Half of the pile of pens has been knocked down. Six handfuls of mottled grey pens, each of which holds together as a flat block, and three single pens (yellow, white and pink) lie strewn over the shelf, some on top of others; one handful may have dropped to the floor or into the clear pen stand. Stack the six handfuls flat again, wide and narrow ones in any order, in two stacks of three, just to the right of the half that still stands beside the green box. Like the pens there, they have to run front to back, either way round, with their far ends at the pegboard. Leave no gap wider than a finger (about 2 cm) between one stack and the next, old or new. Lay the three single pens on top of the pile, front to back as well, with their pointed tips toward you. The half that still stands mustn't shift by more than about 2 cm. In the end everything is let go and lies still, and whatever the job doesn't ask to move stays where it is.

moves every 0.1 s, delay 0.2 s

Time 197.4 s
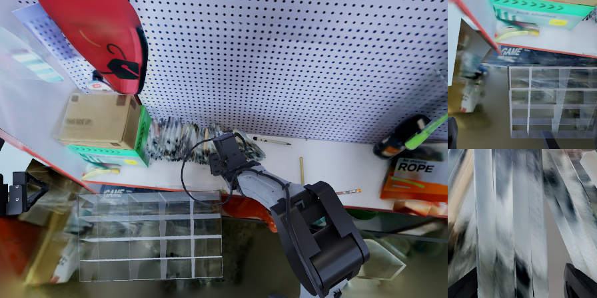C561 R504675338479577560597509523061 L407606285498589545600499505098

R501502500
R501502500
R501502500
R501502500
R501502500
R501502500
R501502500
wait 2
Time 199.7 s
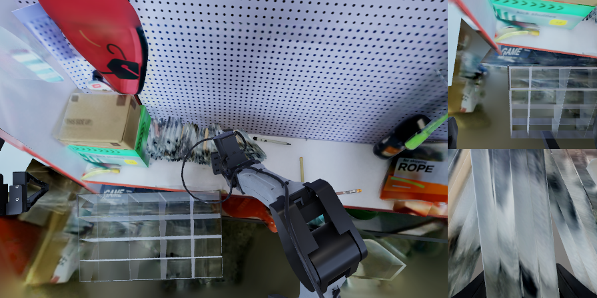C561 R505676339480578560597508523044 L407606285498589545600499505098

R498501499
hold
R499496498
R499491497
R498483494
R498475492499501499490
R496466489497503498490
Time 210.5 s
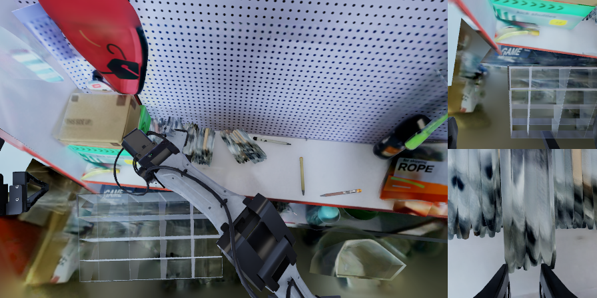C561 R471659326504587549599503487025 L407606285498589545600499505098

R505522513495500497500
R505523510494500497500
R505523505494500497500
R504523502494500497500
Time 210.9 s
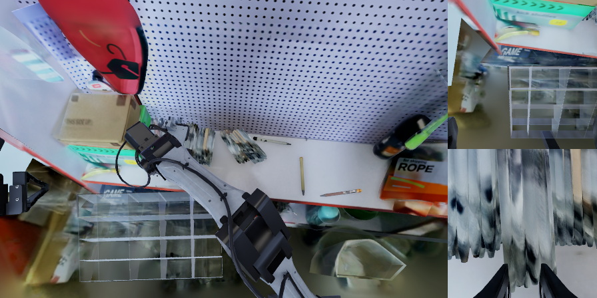C561 R472659330504587550599502487025 L407606285498589545600499505098

R503523501494500497500
R503523501494500498500
R503523501494500498500
R503523500495500498500
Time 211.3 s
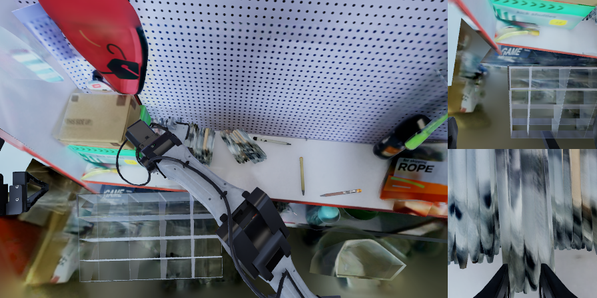C561 R472659331505587549599502487025 L407606285498589545600499505098

R504521499495500498500
R504518499496500498500
R504513501
R504512501
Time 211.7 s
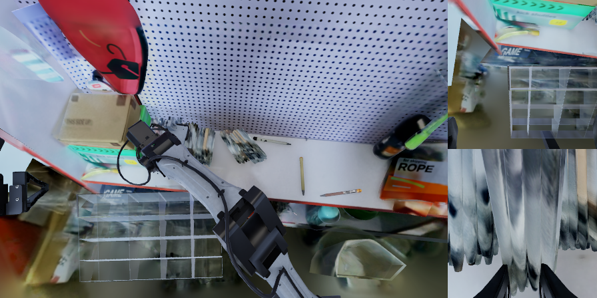C561 R472662331505588547599501488025 L407606285498589545600499505098

R505512501
R504512501
R504512501
R504512501
R504512501
R504512501
R504512501
R505512501
R504509501
R504505500
R503503501
R503501501
R503499501
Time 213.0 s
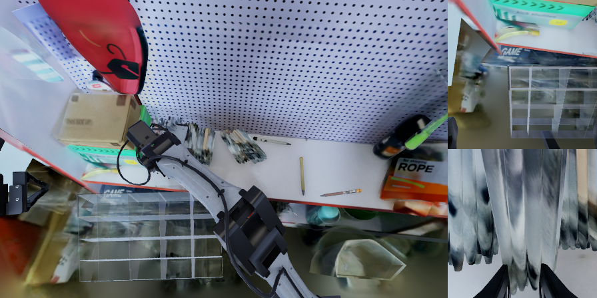C561 R472662331505588547599500488025 L407606285498589545600499505098

R503498501
R503496501
R503494502
R503492502
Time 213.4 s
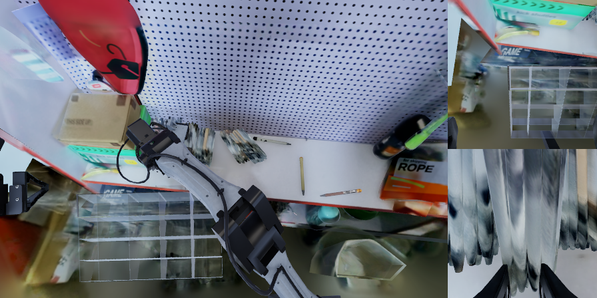C561 R472662331506589545599500488025 L407606285498589545600499505098

R503490503
R503489503
R503487503
R502486502
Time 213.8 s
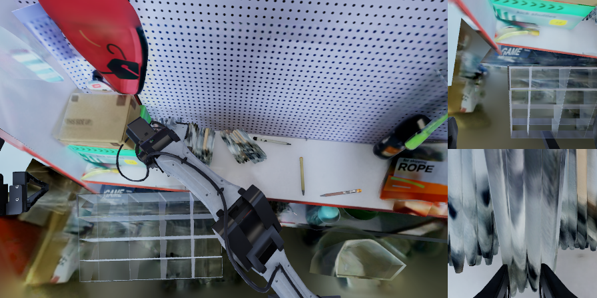C561 R472661331506590544599499488025 L407606285498589545600499505098

R502485501
R501485499
R500484496
R498485496
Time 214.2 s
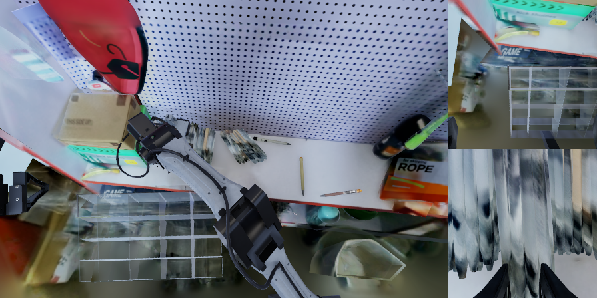C561 R473659333506589544599500487025 L407606285498589545600499505098

R498485497
R497485498
R496485499503500501500
R496485499503500502500
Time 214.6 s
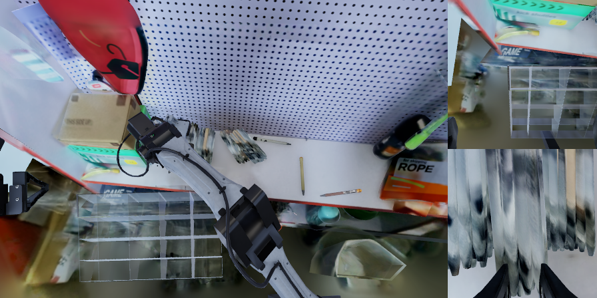C561 R474659332508590543599497487025 L407606285498589545600499505098

R495485500503500502500
R496486500503500502500
R497487501503500502500
R499490501
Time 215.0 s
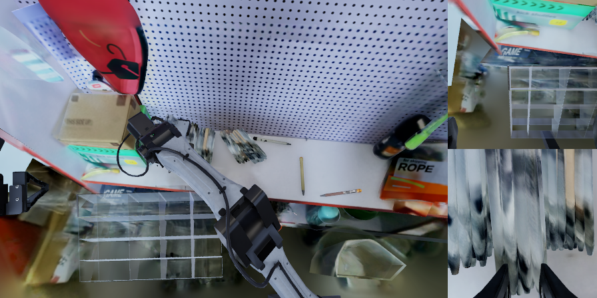C561 R474659332508590543599497487025 L407606285498589545600499505098

R499491500
R499491500
R499491500
R499491500
R498492500
R499495500
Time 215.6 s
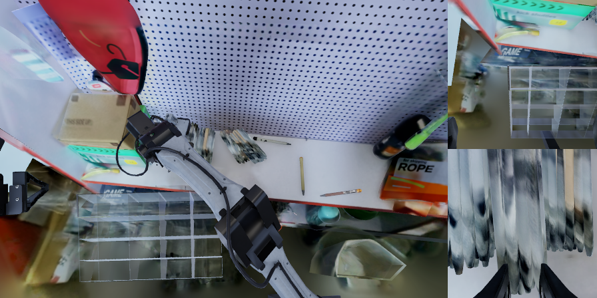C561 R473657332508590544599498487025 L407606285498589545600499505098

R499498499
R499501499
R500503499
R500504499
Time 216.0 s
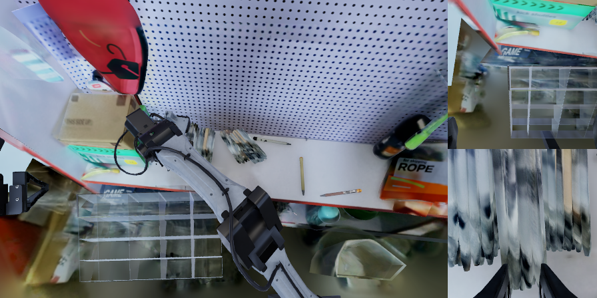C561 R473655332506589545599500487025 L407606285498589545600499505098

R501504499
R501503500
R500502500
hold
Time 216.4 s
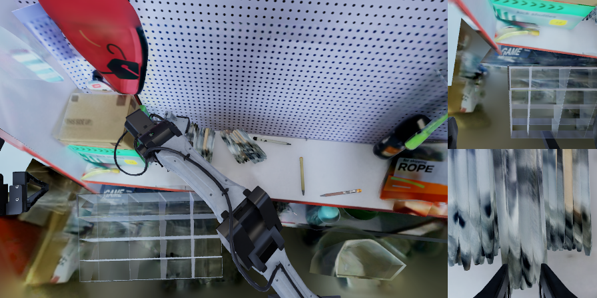C561 R473655332506589545599499487025 L407606285498589545600499505098

hold
R499501492498500500500
R498501484495499500500
R497503473491499501500
R497505463487499502500
R498514467487499502495
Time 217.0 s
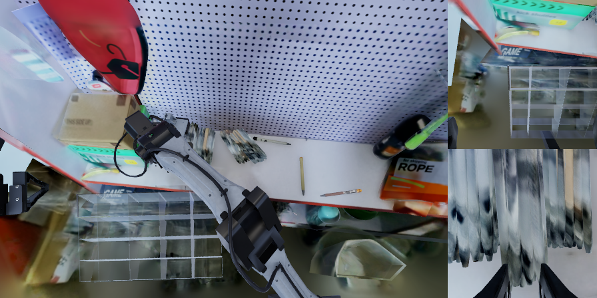C561 R473656331507590544599498488025 L407606285498589545600499505098

R499523474488500502495
R500532484489500502500
R499536491490501503500
R498528501493501503500
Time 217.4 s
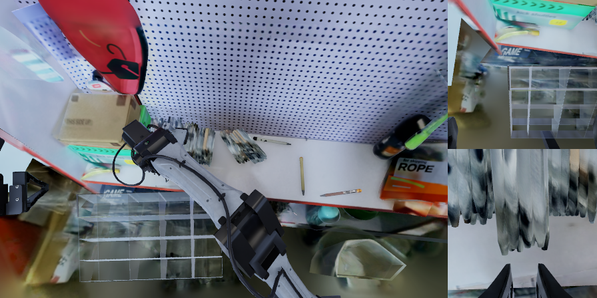C561 R473660322507593535599497489021 L407606285498589545600499505098

R498524508495501503500
R500521511495501502500
R501520513495500501500
R502518513495500500500
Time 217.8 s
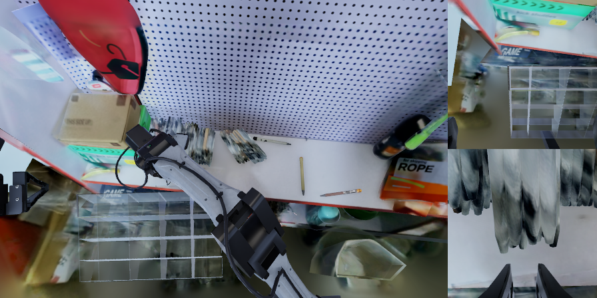C561 R472664321504595532599499490020 L407606285498589545600499505098

R502516511495499499500
R503517508495499499500
R505518506495499498500
R506518506495499498500
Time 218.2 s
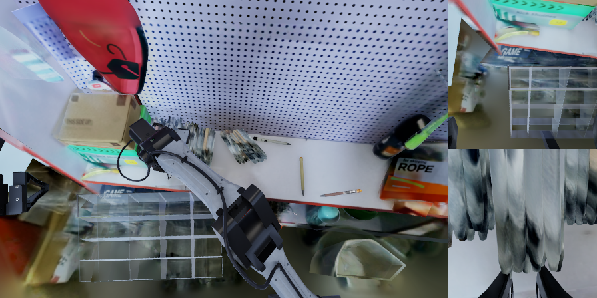C561 R471664326502595532599501489020 L407606285498589545600499505098

R506518508495499498500
R506518509495499498500
R506518509495500498500
R506518507495500498500
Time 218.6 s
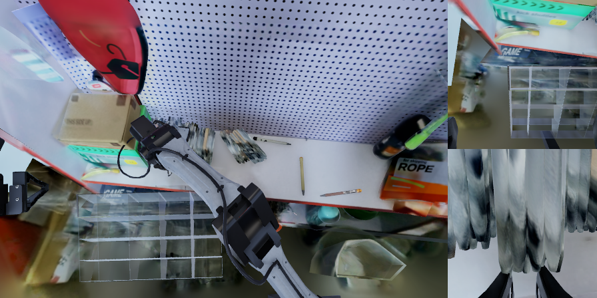C561 R471664328502595532599502489020 L407606285498589545600499505098

R506518506495499498500
R506519503495499497500
R505519502495499497500
R505519502495499498500
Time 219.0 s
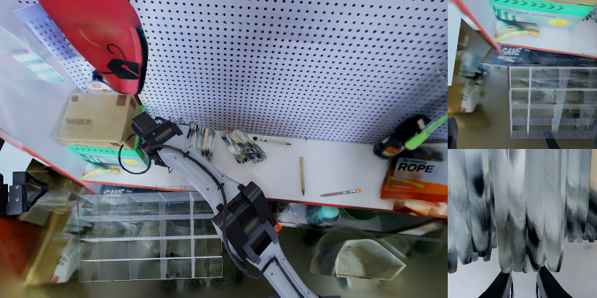C561 R471664330502595532599502489020 L407606285498589545600499505098

R505519501495500498500
R505519501495500498500
R505519501495500498500
R505517501495500498500
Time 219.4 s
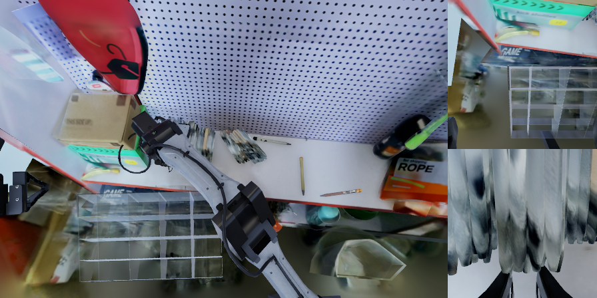C561 R471664330502595531599501489020 L407606285498589545600499505098

R504511500497500499500
R500502499
R499497500
R499497500
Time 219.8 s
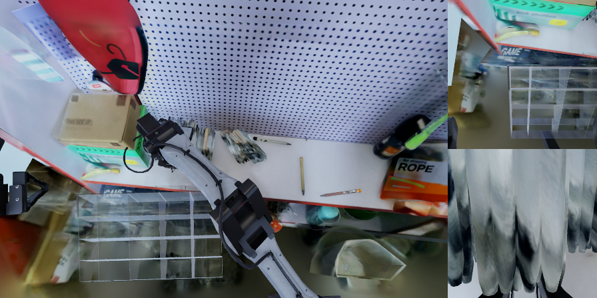C561 R473670330504596527599498489020 L407606285498589545600499505098

R499497500
R499497500
R499497500
R499498500
R499498500
R499497500
R499495500
R499495501
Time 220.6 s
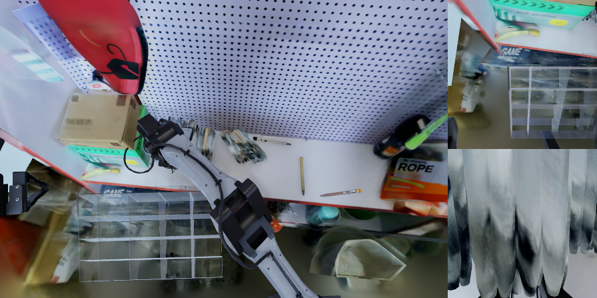C561 R473670330504596527599499489020 L407606285498589545600499505098

R499495501
R499494497
R499493494502500500500
R499491488
R499488486504500500500
R501481486507498501500
R502475487510497502500
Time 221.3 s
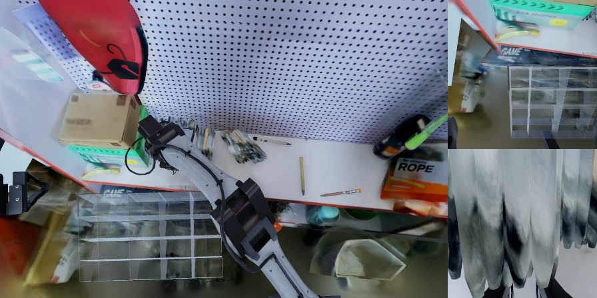C561 R474670328505596526599498489020 L407606285498589545600499505098

R509465493514495503514
R515457500518494504514
R522459503518491505517
R526464507517489506509
